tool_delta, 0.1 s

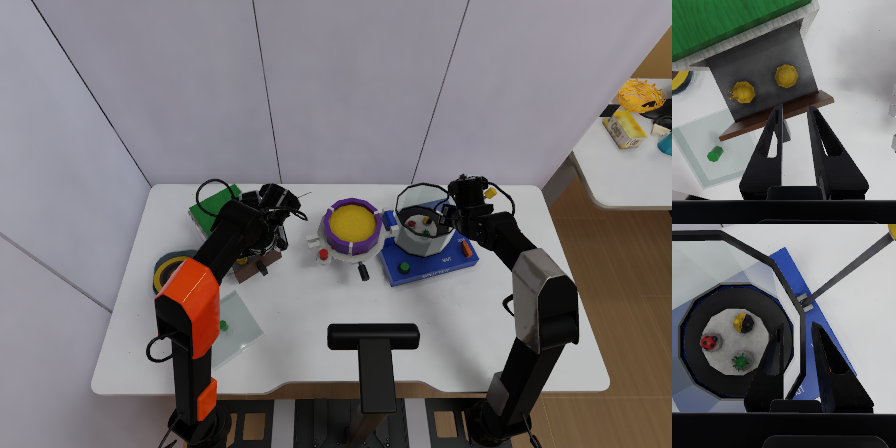R 323 802 533, 15 75 65, 97 1 -23, 22. L -154 771 424, -13 91 39, 96 1 30, 20. Camera 943, 2 85 53, 100 -2 0

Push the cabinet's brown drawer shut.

R506501490499498498501 L475521498506508488492
